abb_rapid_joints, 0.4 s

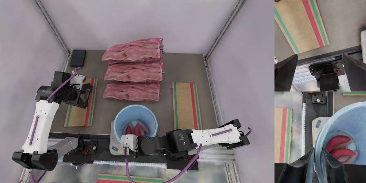R joints 101 58 63 -43 12 2, -17 -19 251, 4 80 -59, 100 1 8, 16. L joints -3 64 74 -75 4 11, 208 288 217, 41 -10 -91, -25 -97 -1, 91. Camera -110 -48 968, 47 2 -88, 4 -100 0
T_ROB_R: MoveAbsJ [100.8,57.7,63.5,-43.3,12.3,1.7], vmax, fine, tool0;
T_ROB_R: g_MoveTo 16.1;
T_ROB_L: MoveAbsJ [-3.4,63.8,73.6,-74.7,4.4,10.6], vmax, fine, tool0;
T_ROB_L: g_MoveTo 90.7;

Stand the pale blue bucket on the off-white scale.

T_ROB_R: MoveAbsJ [100.3,57.2,56.4,-34.4,11.6,0.8], vmax, fine, tool0;
T_ROB_R: g_MoveTo 0.0;
T_ROB_L: g_MoveTo 91.1;
